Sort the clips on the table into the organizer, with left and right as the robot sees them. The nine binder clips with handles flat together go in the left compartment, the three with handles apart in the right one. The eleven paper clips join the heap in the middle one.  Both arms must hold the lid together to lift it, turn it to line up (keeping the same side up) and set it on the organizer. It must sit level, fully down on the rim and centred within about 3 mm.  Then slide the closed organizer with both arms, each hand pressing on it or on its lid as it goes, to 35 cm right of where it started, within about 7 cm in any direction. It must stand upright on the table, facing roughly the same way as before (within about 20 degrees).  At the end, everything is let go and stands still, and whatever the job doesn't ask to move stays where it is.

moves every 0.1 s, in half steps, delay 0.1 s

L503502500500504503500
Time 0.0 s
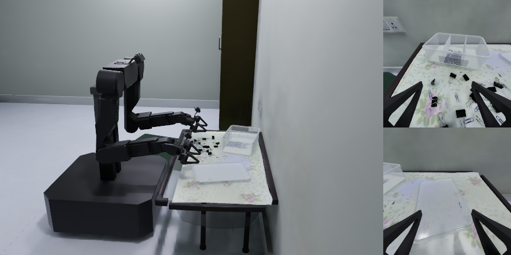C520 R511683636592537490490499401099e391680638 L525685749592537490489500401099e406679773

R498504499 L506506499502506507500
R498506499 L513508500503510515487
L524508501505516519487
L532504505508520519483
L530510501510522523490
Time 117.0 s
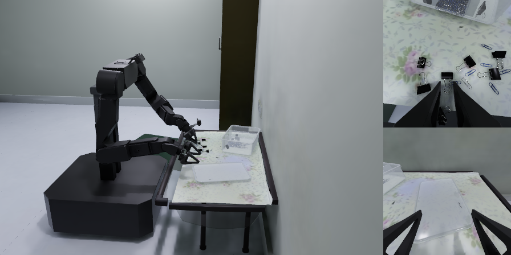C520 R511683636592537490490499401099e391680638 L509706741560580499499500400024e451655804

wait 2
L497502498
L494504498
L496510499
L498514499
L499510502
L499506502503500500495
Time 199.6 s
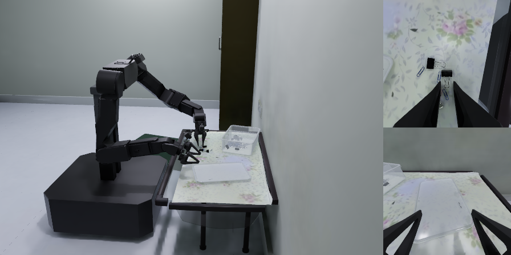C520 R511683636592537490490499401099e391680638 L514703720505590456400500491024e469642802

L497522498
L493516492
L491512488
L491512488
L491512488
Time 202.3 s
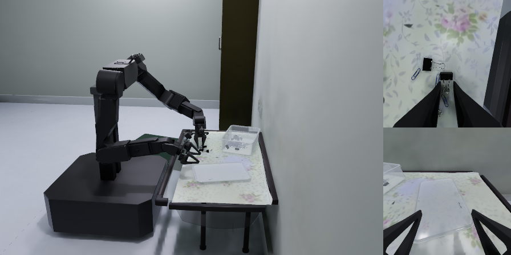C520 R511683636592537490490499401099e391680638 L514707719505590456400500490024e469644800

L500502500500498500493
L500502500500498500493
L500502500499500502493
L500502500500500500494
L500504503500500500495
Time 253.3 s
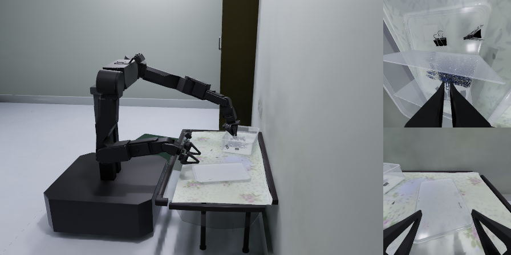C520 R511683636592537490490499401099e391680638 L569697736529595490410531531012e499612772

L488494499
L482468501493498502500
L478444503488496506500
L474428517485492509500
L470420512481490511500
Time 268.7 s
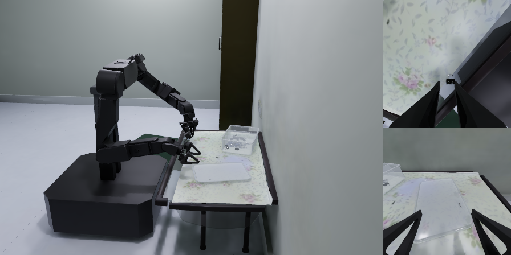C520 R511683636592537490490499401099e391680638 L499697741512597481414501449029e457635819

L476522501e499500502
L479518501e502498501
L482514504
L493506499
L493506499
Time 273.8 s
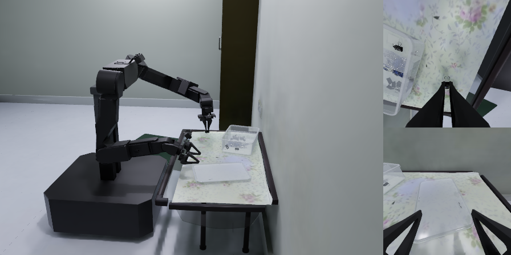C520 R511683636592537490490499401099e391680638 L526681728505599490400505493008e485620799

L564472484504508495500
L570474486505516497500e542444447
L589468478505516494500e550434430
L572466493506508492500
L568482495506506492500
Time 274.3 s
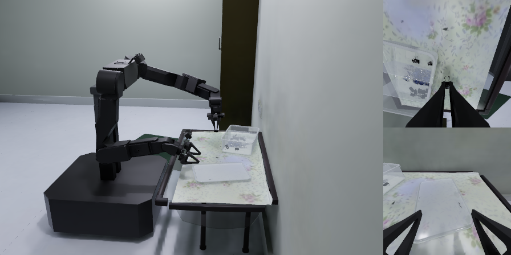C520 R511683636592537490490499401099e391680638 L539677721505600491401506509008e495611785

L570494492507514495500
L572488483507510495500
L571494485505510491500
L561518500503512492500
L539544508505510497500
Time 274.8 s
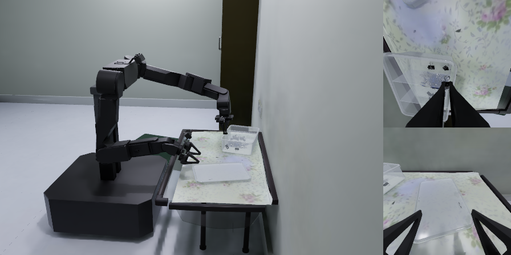C520 R511683636592537490490499401099e391680638 L551681716508600494404509525009e500607769

L527550508507510495500
L517524508504504498500
L511520511503500500500
L514528508501500498500
L510524510
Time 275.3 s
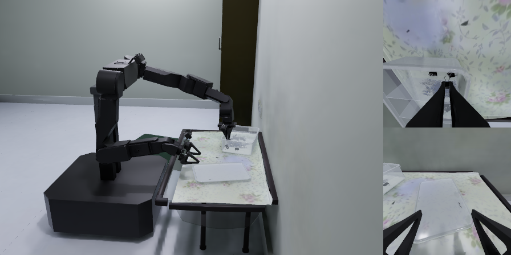C520 R511683636592537490490499401099e391680638 L555691716509599495406510533009e501608759

L505514507
L508502509501498498514
L510500513501498498508
L505488509
L505476509
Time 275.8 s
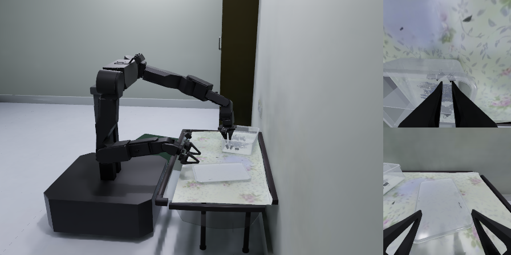C520 R511683636592537490490499401099e391680638 L555695716509600497406510533017e501609756

L499446507
L500418510
L490412533495500493500
L477412543495502491500
L460420545495506491508e473496624
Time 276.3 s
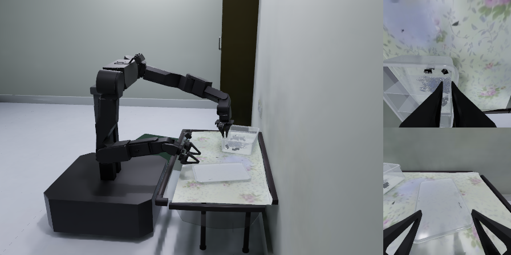C520 R511683636592537490490499401099e391680638 L549685718508600498406508533017e500608767

L449432539495508491508e469498610
L460456519492506494500
L475476519497504498500
L494482508
L501486511
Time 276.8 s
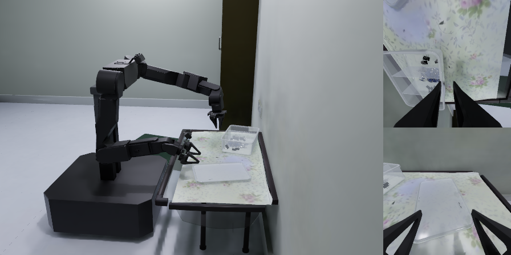C520 R511683636592537490490499401099e391680638 L541675723512599496408513537024e496608785

L506488515
L506488515
L508488516
L508488516
L509488512
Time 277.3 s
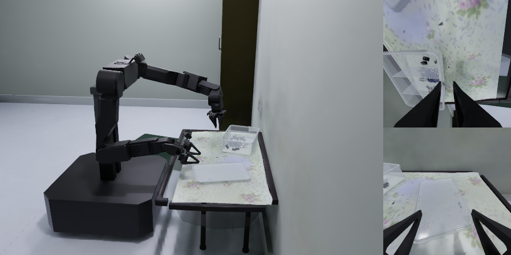C520 R511683636592537490490499401099e391680638 L540675724512599496408513537024e496607785

L506490502
L504494498
L503494500
L504494501
L503494500
L504494501
L503496500
hold
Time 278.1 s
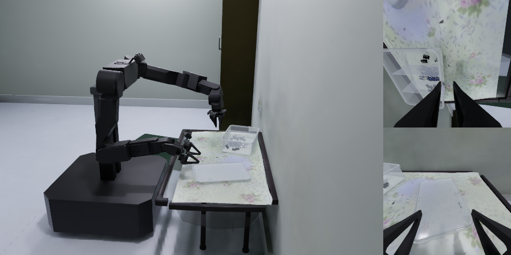C520 R511683636592537490490499401099e391680638 L541674725512599495408513536024e495607786

hold
hold
R500504510499498504495
R501508518500498510495
R501516537498494519483
R503522558497490526485
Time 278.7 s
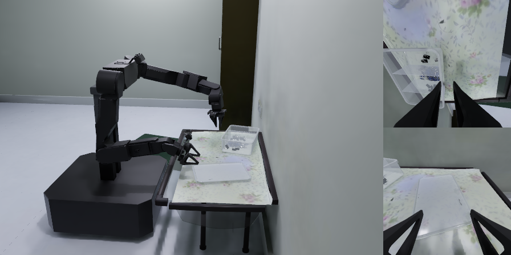C520 R510686636589544490490497401090e391680638 L541674725513599495408513536024e495607786

R510516574496488528476
R510516577493486528484
R510516577493486525477
R508520567493488522484
R508520555496490518492
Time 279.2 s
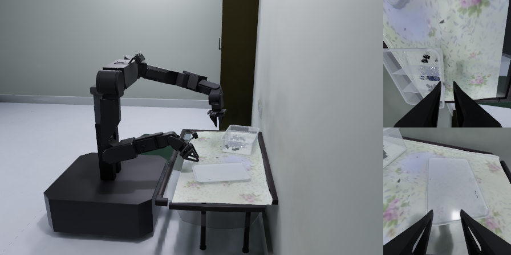C520 R510692651575566493501488401049e399681641 L541674725513599495408513536024e495607786

R505518542496492515488
R506516535494494513488e527500498
R507514536497494510494e525498497
R506512528495492506500
R503512515495496506500
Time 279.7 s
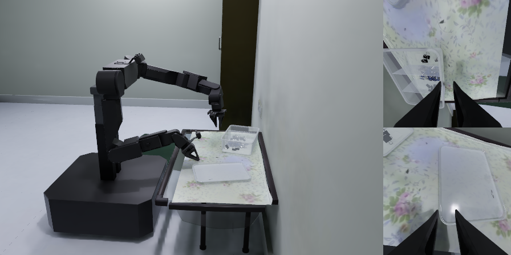C520 R510696659567574494508485401033e405681642 L541674725513599495408513536024e495607786

R503510512498498506500
R506508512498498503500
R506510515498496503500
R504514518499496504500e513498490
R503510515e513498490
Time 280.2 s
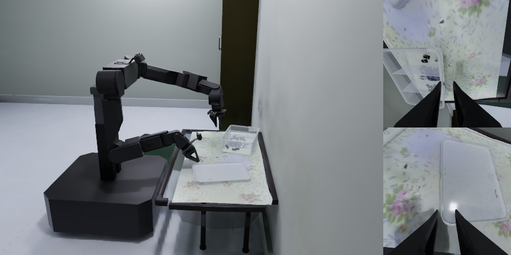C520 R510699661564577493509483402033e406681642 L541674725513599495408513536024e495607786

R504504508
R502504497
R504504495
R504504495
R502502497
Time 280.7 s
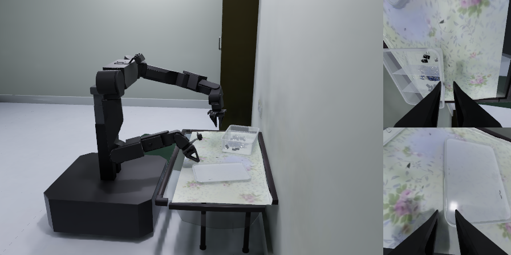C520 R510700662563577493511483402033e407681642 L541674725513599495408513536024e495607786

hold
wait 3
R502506501
R500514503500498500500
R499518504
R499512502
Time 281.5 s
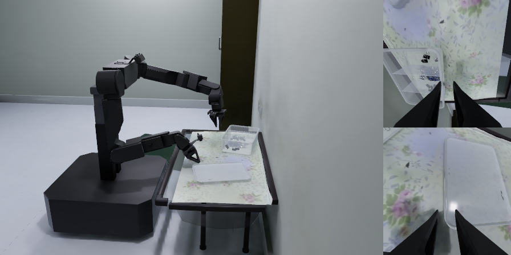C520 R511701662563577494511483402033e407681641 L541674725513599495408513536024e495607786

R497506500
R499508502
R499512502
R497518500
R494514501499500502495
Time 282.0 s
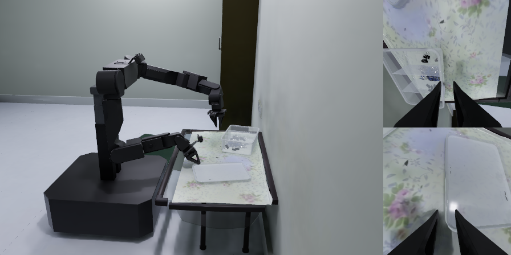C520 R511703663564577494512483402033e407680641 L541674725513599495408513536024e495607786

R494508501499500502495
R494504501499500502492e499498492
R494504501499500502492e499498492
R497504500500498500492
R499502502500500500492
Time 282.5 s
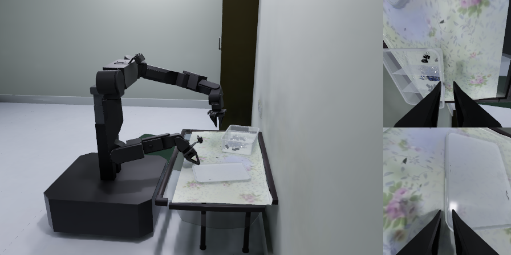C520 R511704663563577494512482402020e408680640 L541674725513599495408513536024e495607786

R497502500502500501492
R497502500502500501494
R498500499500500500495
R500500497500500500495
R500500500500500500495
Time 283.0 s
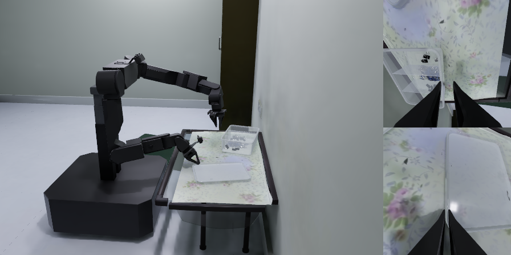C520 R511704663563577494512483402005e408680640 L541674725513599495408513536024e495607786

hold
hold
hold
R500500500500500500506
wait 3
R496502502 L499502494500506500500
R492502507 L498506486498512499500
R484500518503500500500 L498514468500520497500
R478498528 L491518450498530499500
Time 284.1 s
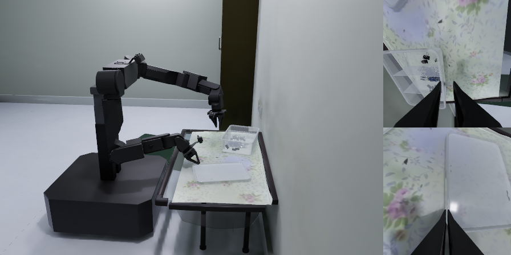C520 R511704663564577494512483402002e407680640 L541675725513599495410514542024e496607785

R461502543 L485524429496536502500
R452502554506498502500 L483528425496536502500
R451500566509498502500 L482532432498536503500
R454498565e469502526 L476536433496536505500e516492441
R460500557e475502519 L476538433498536503500e517480440
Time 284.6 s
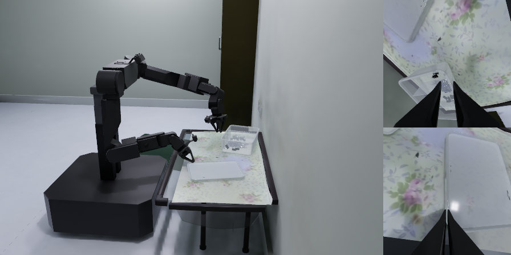C520 R503704669564577494511484402003e401681643 L540679711513598488428517567024e499608775

R464500548 L483532444504540498500
R473500535 L484520436501540498500
R477500533 L484526439502540497500
R486500527 L482528440502540501505
R490500523e501500498 L483530444503538500505
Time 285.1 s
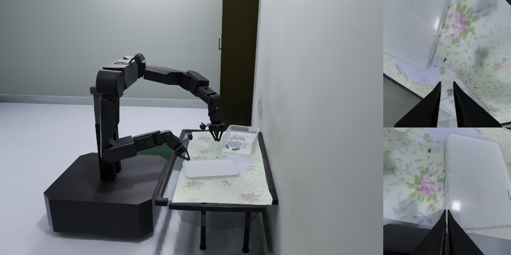C520 R498704675564577495512484402002e397681645 L537686697508598483455519587025e502603760

R492500519e505500494 L491528447502536497500
R496498515 L488528450501534498500
R499500504 L494520469504522498500
R499500504 L496524482504512498500
L501526486501510498500
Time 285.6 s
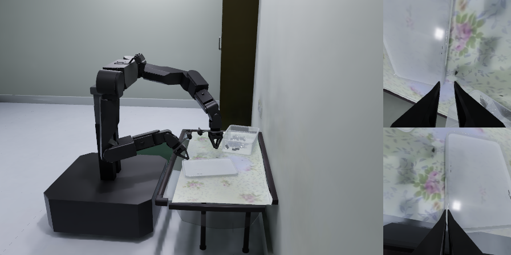C520 R497704677564577496512485402002e397681644 L535692686503598481480520596028e502601747

L495530483502510501500
Re508498486 L490532484503510500500
Re510498485 L487530487502506501500
L482532494
L482536496
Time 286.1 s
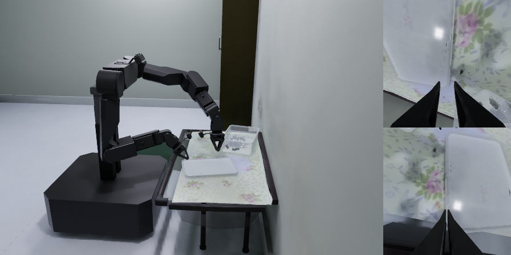C520 R496704678564577496512485402002e398681643 L537694683504598480486521597028e502602743

L484536495503504502500
L482536494503504502500
L483532492
L482526494
L484520495
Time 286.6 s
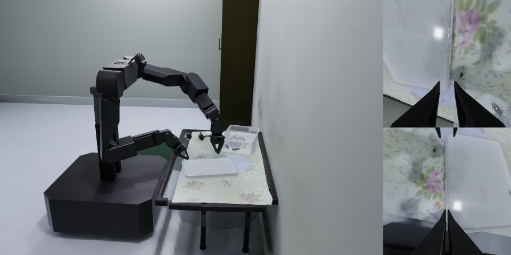C520 R496704678564577496512485402002e398681643 L537698683504598480486520597028e501604741

L482518494
L482518494
L482518494
L485516496
L493508499
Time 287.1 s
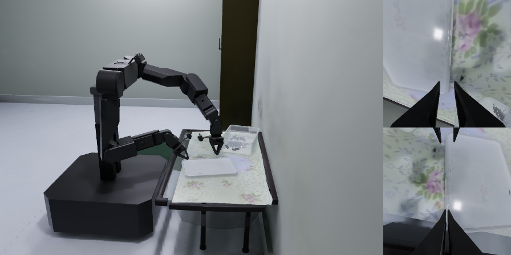C520 R496704678564577496512485402002e398681643 L535700683503598481487519597028e501605741

hold
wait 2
L496508499500502500500
L494514498
L490520500
L490518500499502502500
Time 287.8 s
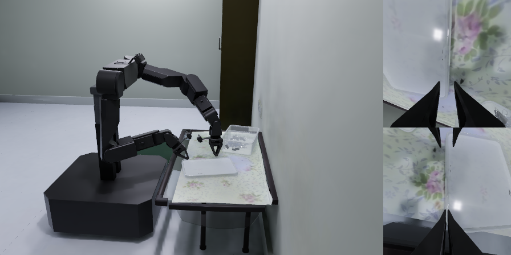C520 R496704678564577496512485402002e398681643 L534702682503598481488519597028e501606740

L496508499
hold
L502506501
L502512501
L499518502
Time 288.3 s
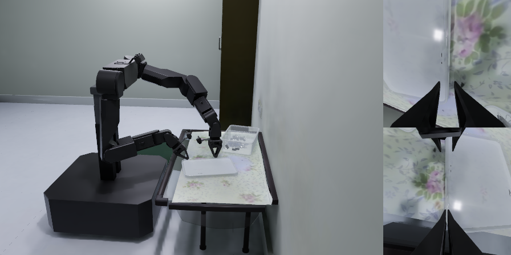C520 R496704678564577496512485402002e398681643 L534703682503598480489520597028e501608740

L496514502502500501495
L497506500502500501495
L500500497500500500492
L500500500500500500492
L500500500500500500492
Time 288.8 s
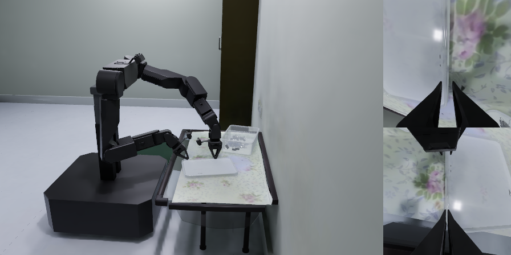C520 R496704678564577496512485402002e398681643 L534705682503598480489520597019e500609739

L499500504500500500493
L499500507502500501494
L501502508502498501495
L501502508502498501495
L499502504500500500495
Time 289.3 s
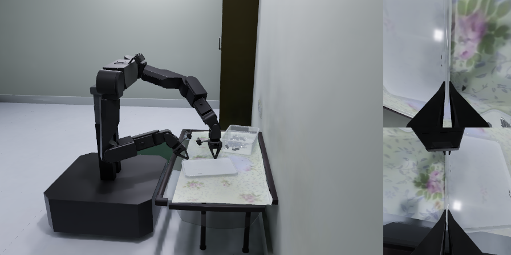C520 R496704678564577496512485402002e398681643 L533705682502598481489519597006e500609739

L499502504500500500495
L499502504
L499502504
L499502504
L499502504500500500506
L500502503
L500502503
L499502504
L499504504
L499502504
L499502504
L499504504
R500494500 L501496506
R500486500 L501488506
R502462501498496499500 L498466509499496502500
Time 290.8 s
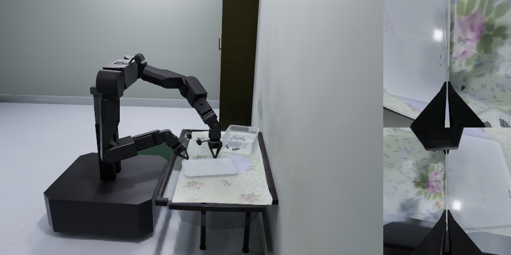C520 R496704678563578496512485402002e399681642 L533705682503598481489519598003e500608739

R504438501500492497500 L500444513497492500500
R510408503502486491500 L508412522496486499500
R518384504503482487500 L516388525495482496500
R523376506502480484500 L519382530494480495500
R521382509503478487500 L516390535492478497500
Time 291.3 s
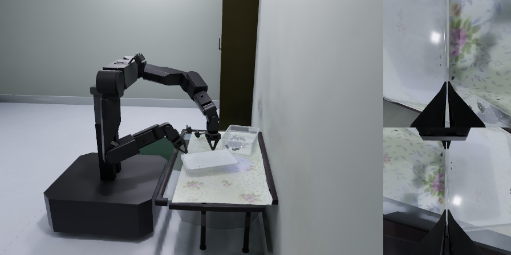C520 R495693679559581502524485404002e404680638 L531693688503599485478516596002e502602749

R525404520503476490500 L520414546492476497500
R533422526503476487500 L526432554492476497500
R527442524501482488500 L521452545494482498500
R530458529501482488500 L524466550495482496500
R537470537502478491500 L527476559495478496500
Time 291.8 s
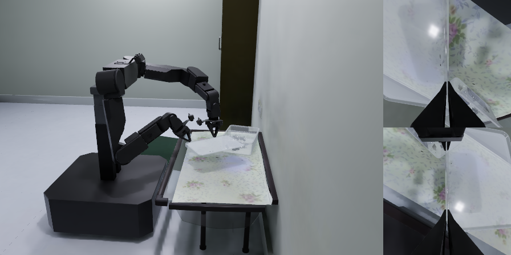C520 R500679684559580514542485411002e417678634 L534679700507598484460518590002e502598765

R543474542501476493500 L530482575494474498500
R544482545501476496500 L529488576494472498500
R544486545501476496500 L527494575496472499500
R545486546501476496500 L527494575496472499500
R550484550501476496500 L529492574496472499500
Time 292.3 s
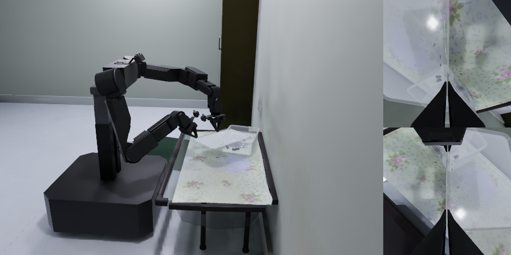C520 R509678693555579527561484422002e430674632 L539677716512598484443520579002e499599779

R554486551501476496500 L529494576496470499500
R552486551501476496500 L527494575497470500500
R553484555502476497500 L529496576496472502500
R558482556502474497500 L530496578496470499500
R556480555501476496500e576456514 L530494575496470499500
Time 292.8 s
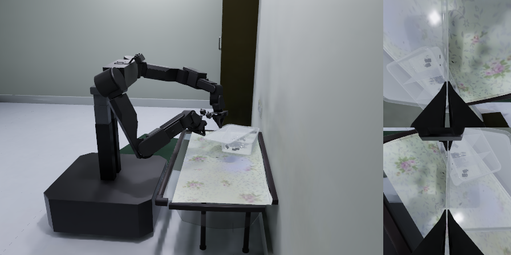C520 R521678703548579538577483439002e445667633 L545677732516598486427521565002e495601789

R556484555500478497500e576450517 L529496574496472499500
R556486555500476497500 L529500569497470500500
R553486555501476498500 L526500567497472500500
R532486540501486498500 L517498546497482500500
R527486534502490497500 L513500538497484500500
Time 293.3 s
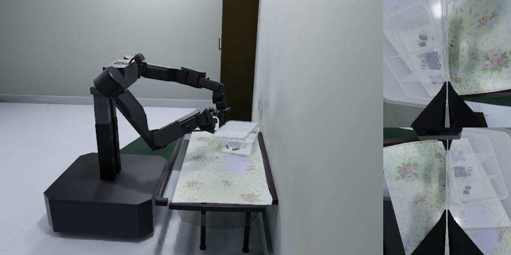C520 R534678713539580546588482455002e462656635 L551678746519598489415522548002e492602795

R526488535504486495500 L513502538497484500500
R529486538502486497500 L515502540497484500500
R524480537502490497500 L513498538497486500500
R518482532502492497500 L510498533497488500500
R512482530502492497500 L508498529498488499500
